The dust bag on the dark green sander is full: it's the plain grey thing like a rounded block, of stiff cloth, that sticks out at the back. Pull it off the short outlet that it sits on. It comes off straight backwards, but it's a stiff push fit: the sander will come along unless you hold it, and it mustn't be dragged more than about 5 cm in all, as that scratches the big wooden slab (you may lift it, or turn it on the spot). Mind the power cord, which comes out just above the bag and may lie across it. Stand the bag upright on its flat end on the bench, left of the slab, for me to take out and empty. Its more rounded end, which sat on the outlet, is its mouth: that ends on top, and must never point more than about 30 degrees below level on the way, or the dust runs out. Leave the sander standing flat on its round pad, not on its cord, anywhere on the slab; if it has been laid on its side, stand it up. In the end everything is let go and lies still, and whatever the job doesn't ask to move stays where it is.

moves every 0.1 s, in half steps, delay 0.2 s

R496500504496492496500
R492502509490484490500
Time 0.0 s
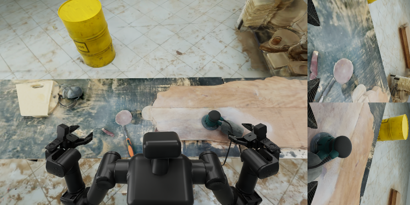C560 R606737346468557576591496541095e597751250 L390742345532560574591502459095e400752248

R473506535484470482500
R455508559478460477500e602412535
R439508580478456474500e614392563
R435508584479458470500
R430506586481458468500
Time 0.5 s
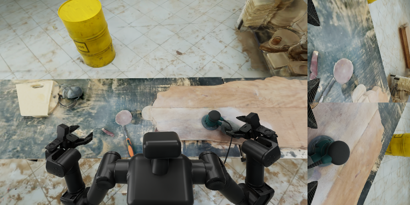C560 R599738355461569561579491560095e610739256 L390742345532560574591502459095e400752248

R430498586485458467500
R441492574488458466500
R452488562489458465500
R470484543490462461500
R488476527493466458500
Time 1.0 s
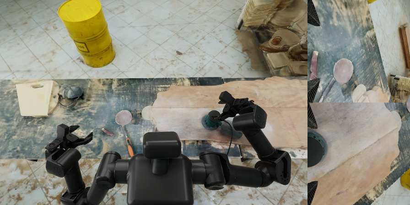C560 R582740374463586534548486587095e627708280 L390742345532560574591502459095e400752248

R509476508492466454500
R511490491487464452500
R510498471486466457500
R514496464489466459500
R519496460490466458500
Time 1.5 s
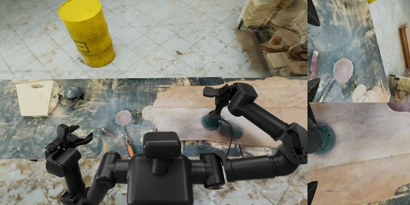C560 R578736377486597519512483598095e621662289 L390742345532560574591502459095e400752248

R523498458492468459500
R522500463492472459500
R522504468493474461500
R516508480492478465500
R511514486492482471500
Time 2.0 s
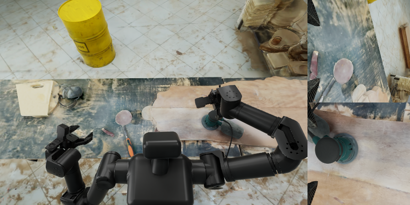C560 R583735368517598512480492598095e614650291 L390742345532560574591502459095e400752248

R505508494494488483500
R501506496497496494500
hold
hold
hold
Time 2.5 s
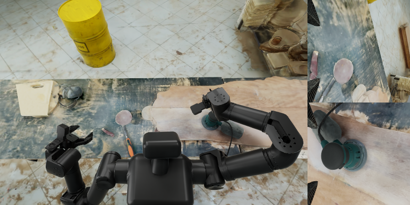C560 R585737366531594510469500595095e608644294 L390742345532560574591502459095e400752248

hold
R504522504
R509542508500498500500
R517566505
R523578502
R523576499
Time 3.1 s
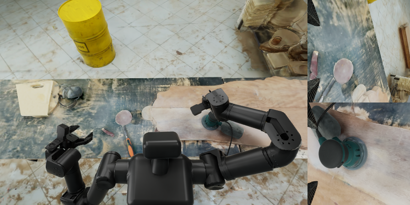C560 R586742368532594512468499595095e608645297 L390742345532560574591502459095e400752248

R521570498
R517550499
R513536498
R508516500500500500460
R504508498500500500460
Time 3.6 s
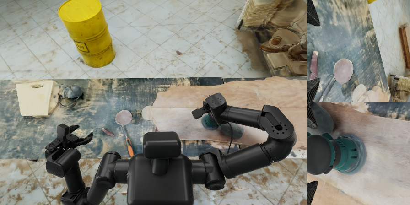C560 R591756369532594511468500595095e611651302 L390742345532560574591502459095e400752248

R501502499500500500460
R500500497499500501467
R500500497499500501467
R501500499500500500467
hold
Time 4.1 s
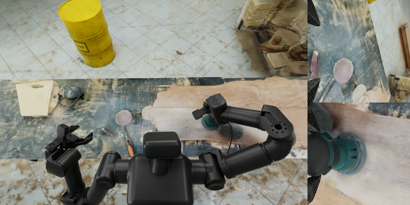C560 R592758369531594511467500595076e611652303 L390742345532560574591502459095e400752248

hold
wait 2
R499482499
R497466500500498500490
R478452512503478500490
R464444532508460500490
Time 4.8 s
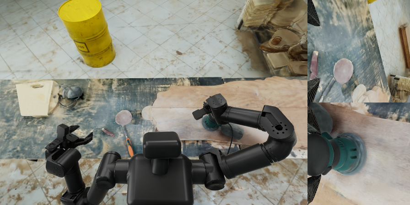C560 R591757367531595509467502594076e611651302 L390742345532560574591502459095e400752248

R457460531507454501490
R457478528506454500490
R456486527506454500490
R456486527506454500490
R454484528507454501490
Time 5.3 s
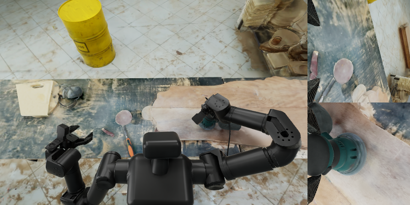C560 R582752369526595518436503577076e612650297 L390742345532560574591502459095e400752248

R453484530507454501490
R453482530507454501490
R453484530507454501490
R451486528507456501490
R451486526506456500490
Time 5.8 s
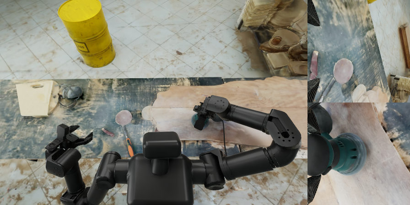C560 R570752371515595527410502544076e612651297 L390742345532560574591502459095e400752248

R454490525504456501490
R456492527504458501490
R468510525507472501490
R479528522506482500490
R489530512503492500490
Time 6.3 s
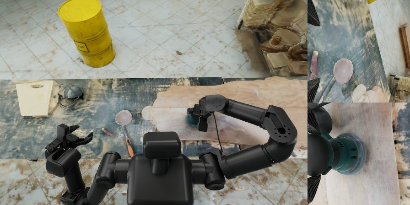C560 R559753374503595531400501507076e611651301 L390742345532560574591502459095e400752248

R490516510
R493504516
R500500500500500500490
R500500500
R496500510
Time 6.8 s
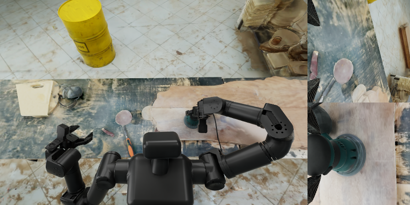C560 R559758372502595530400502502076e611652304 L390742345532560574591502459095e400752248

R497498506
R499498504
R497496503
R497496503
R497496503
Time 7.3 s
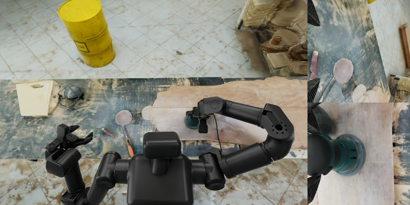C560 R559758372503596529400502502076e611652304 L390742345532560574591502459095e400752248

R497496503
R497496503503500500518 L501500501502510504500
R497496503503500500518 L504498501505518510500
R497494503501500501517 L517494511506530517500
R500498500500500500509 L532490519506540520500e473472488
R498478493 L557486529505546521500e452458496
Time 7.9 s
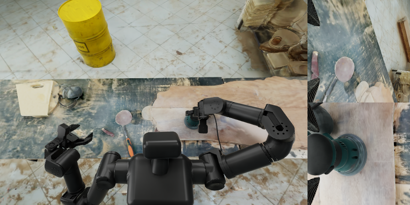C560 R559757372502595530400502502088e611652303 L391741345536560571586508450095e399752249

R500458486 L572486532501544523500
R498432482506500505500 L596486538499544518500
R498416479510502512500 L607484543499540513500
R498444490525506529500 L613488540497536509500e437448559
R511474502529510533500 L616490538497532509500e440442567
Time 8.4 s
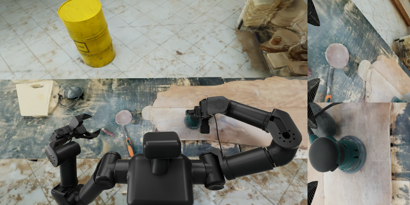C560 R559748369501595531400500503094e615654296 L408738354550565557559521422095e388744254

R487494496521504533500 L567498519497518506500
R485484508525502535500e504502411 L568498518499516504500
R497484506521504525500e488460423 L547498514499510501500
R530486501522512523500 L570498516497516503500
R527488503528510537500 L596502524497518500500
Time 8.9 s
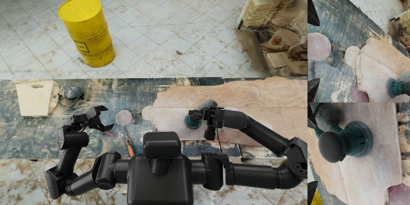C560 R558743369478584550404472504094e626670274 L430736361557569545542522412095e377734268

R542490499528514543500 L614502525496522502500
R552490503525516546500 L617504522494522500500
R557492504523516546500 L614502525496520499500
R571492515520516549500 L614506522497518497500
R578492522519516550500 L617508519497518494500e539498608
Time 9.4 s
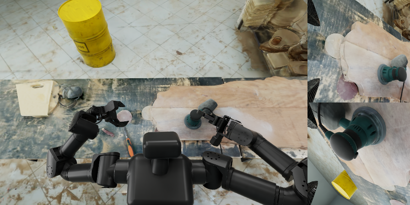C560 R564738371456556570421438500094e620663254 L455738366564570531527517405095e374727289

R599500544508520546500 L621510515496518493500e553512602
R608504558499518545500 L618512515496516493500
R606514577485520527500 L621516509495514490500
R599528588471520511500 L620520506494514489500
R569528584462518494500e520518569 L619526502493514487500
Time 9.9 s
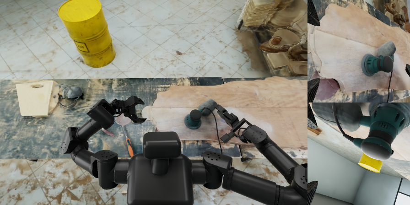C560 R587736381450530581453412504094e623670256 L484741371572567520515513402095e386729313

R555532579457520481500e515520569 L619526502494514486500
R527532559457516473500 L619530499491514483500
R516528548459516470500 L617532498492512482500
R504522537461516469500 L614538495491510478500
R497522530464514469500 L614540489491512475500
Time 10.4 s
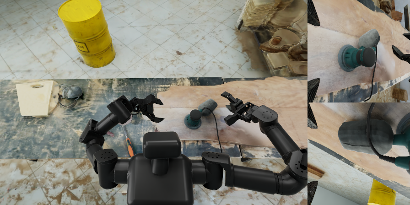C560 R604745398473565571447428545094e628678272 L514747372581558508505507400095e403739324

R489518523467512468500 L606542490492510468500
R485516519469510471500 L599540489492508462500
R479508516475508477500 L568536489490506466500
R479504513481508479500 L542526490492504471500
R482498510491504489500 L517514497497502483500e520528470
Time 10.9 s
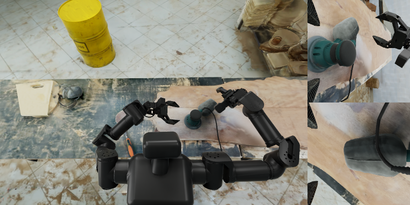C560 R607752402506589546438467571094e628696289 L540754371594533498497502400095e417751320

R483498509 L504512498497500494500e512514484
hold
hold
hold
hold
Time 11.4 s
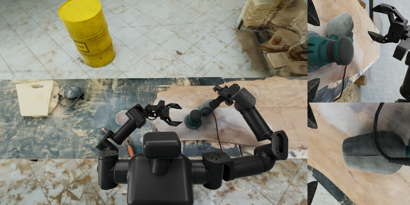C560 R604752404513590541438476574094e626704298 L544756370597523496496500400095e422757315

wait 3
R493516496 L523504499
R486532495 L544508500
R476552491 L565512495
R473560491 L573516495
R469564490 L571516492
R469564490 L565514492
R471560492 L547510497e523488522
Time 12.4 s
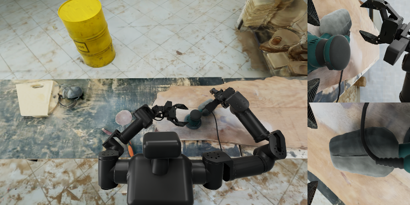C560 R600760403514590541438476575094e625706298 L557759370597522496496500400095e430757317

R473554491 L531508496e509486522
R479540494 L511508502
R484528493 L503504500
R491514497499498501460 L501498499500500500460
R494508497499498501460 L501498499500500500460e493492510
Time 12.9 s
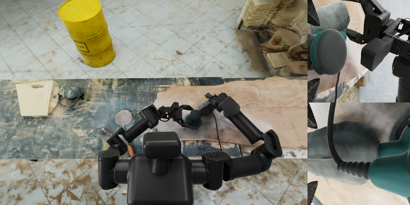C560 R595772402514590541438476575094e624710298 L566761370597522496496500400095e435756320

R499504499500498500463 L501500499500500500460e493492510
R499502499500498500475 L497502500501502501467
R499502499500500500475 L499502499500500503483
R500504497500500500475e499510499 L500502500499500501483
L500500500500500500483
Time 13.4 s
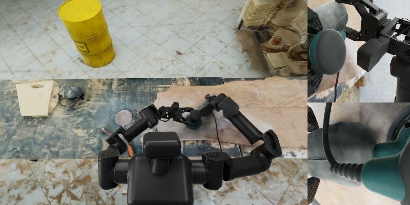C560 R594773402513590541437476574078e624711298 L566761369597522496496500400062e435755321

R499504499
hold
hold
hold
hold
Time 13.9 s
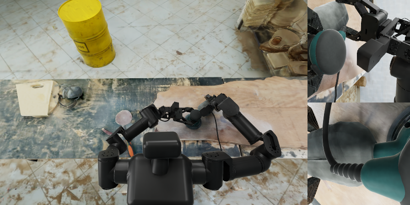C560 R594773402513590541437476574078e624711298 L566761369597523496496500400062e434755322

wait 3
R504504501
R509504505
R516502509
R523500513
R530498517
R537496522
R536494526
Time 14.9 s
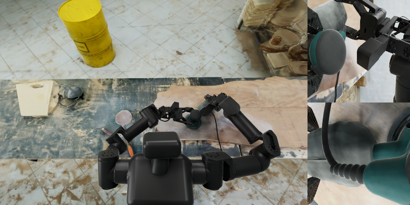C560 R595774403512591540436476573078e624712299 L566761369597523496496500400062e434755322

R529492530
R538490536
R541490538
R538490536
R532490533
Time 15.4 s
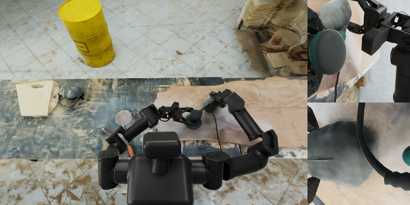C560 R605774410513591540437477574078e622713302 L566761369597523496496500400062e434755322

R525490526
R519492521
R509494511
R502496504
hold
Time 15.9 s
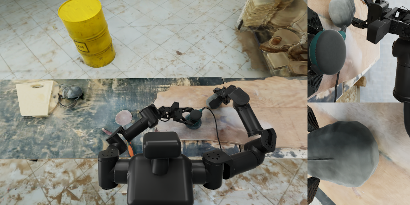C560 R612772416513591540437476574078e620713307 L566761369597523496496500400062e434755322

hold
R499474504499500507490 L500500500500500500534
R499450507498500514490 L499500499500500500534
R480412506495502534490 L499500499500500500530
R456392500492502550490 L499498499500500500514e486488512
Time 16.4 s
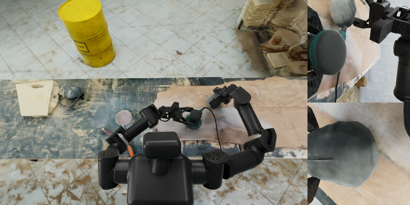C560 R611770416510592539438475574078e620713308 L566761370597523496496500400073e434755322

R433392492490504551490 L479492499e471486511
R415408483489504550490 L458486504
R400430469487502546490 L422474504
R397442461486502541490 L395464506
R394460449484502537490 L383456511492480506500
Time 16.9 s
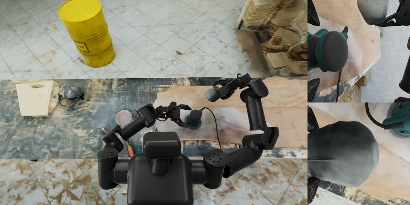C560 R595748412472591529454460579078e619709312 L560759369597523496496500400096e427753322

R394468447483504536490 L387450509486464512500
R392480442484504532490 L388448496490468510500e436502451
R392486440484504529490 L382454496495472509500e445504448
R393494435482504527490 L380462497493474507500
R392498437482504525490 L378466495493476507500
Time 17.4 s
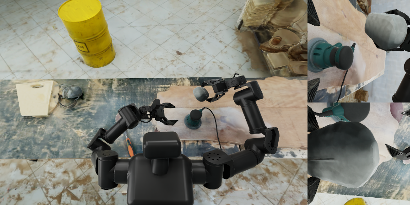C560 R566737400443580519471459586078e621710307 L531749371594531513516493402095e408751314

R392506434482506522490 L377474494496478507500
R390508433485506522490e501526479 L377476491497478509500
R395514431484506520490e497534483 L375482490497478509500e450486434
R390518430484506520490 L375482490496480507500e451484429
R390524430485506519490 L376486483496480507500
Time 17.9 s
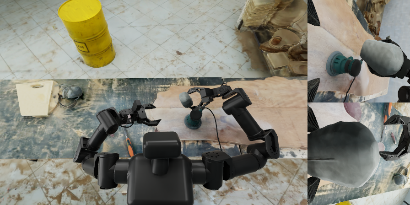C560 R538737385427567513485467593077e622713302 L500742369587538530536489407095e393748300

R392524428486506517490 L375488484497480509500
R393528427485508516490 L375494478496482507500
R393530427485508516490e466572501 L375496478496482507500
R393536427485506516490e455586501 L376498477497480509500e477472399
R390536427486508517490 L376498477497480509500e487472400
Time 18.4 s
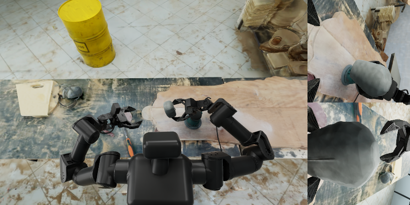C560 R511743369418557512498478597077e619722300 L469739364579544541551489415095e383743280

R395542428486508515490 L385502477496482507500
R397548425486508515490 L393502476497482506500
R399554427486510515490 L416502479499486504500
R401562424485510513490e432582461 L434500482499490504500
R407572426486508512490 L469500490e498482468
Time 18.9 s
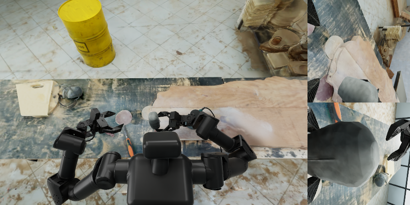C560 R486754354413548515511488599077e607741299 L440738359569550552564491424095e382738259

R412578431486510512490 L491500497e495484482
R430586443487506507490
R445590451490502505490
R471578473494502503490 L504498501
R485564478e490512466 L504496501
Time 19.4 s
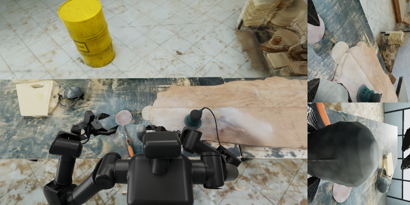C560 R466772341411542519520497598077e595755289 L434739357566552554567492426095e382736252

R498548493e494508475 L503498503
R498538493
R500526497 Le496490493
R500522497 Le497490492
R501514499
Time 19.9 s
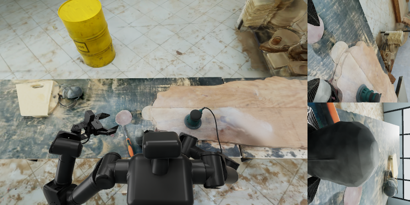C560 R463785338411541519520499598077e594757283 L434738357567551554567492426095e382736252

R503512497
R504512498
R504510498
R504510498
R504510498
R504510498
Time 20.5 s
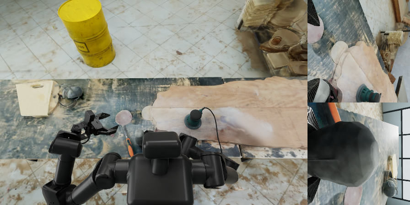C560 R462785338410540519520498598077e594758283 L434739357567551554567491426095e381734252

R504510498
R504510498497500497517
R504510498497500497517
R506506500499500499515
R503494500501500501508
R516486498
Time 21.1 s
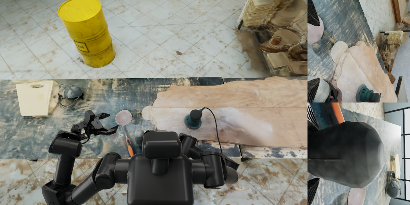C560 R463787338411542518520500598089e594757283 L434739357567551554567491426095e381734252

R527476495
R542454493
R552438489
R551430490
R545434493
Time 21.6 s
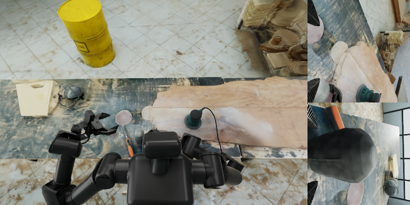C560 R469781336411541518520500598094e599754281 L434739357567551554567492426095e381734252

R537446496e521482487
R528454499e515486487
R514476497
R506490500
hold
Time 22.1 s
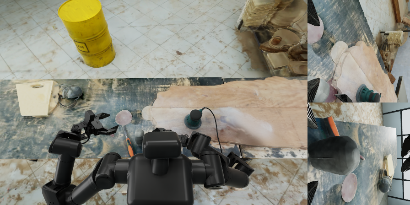C560 R478768334411541518520500598094e606748278 L434739357567551554567492426095e381734252

R500496500
R499496501
R499496501
hold
hold
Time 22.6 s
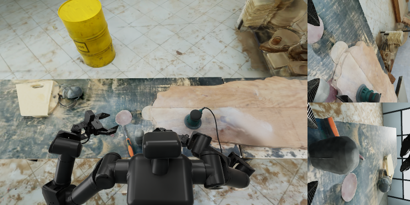C560 R478767334411541518520500598094e607748278 L434739357567551554567492426095e381734252

hold
hold
hold
hold
hold
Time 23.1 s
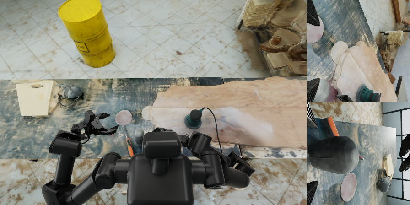C560 R478767334411541518520499598094e607748278 L434739357567551554567492426095e381734252

hold
hold
hold
hold
hold
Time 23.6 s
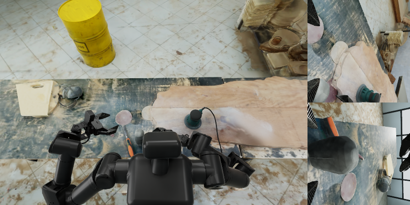C560 R478767334411541518520499598094e607748278 L434739357567551554567492426095e381734252

done
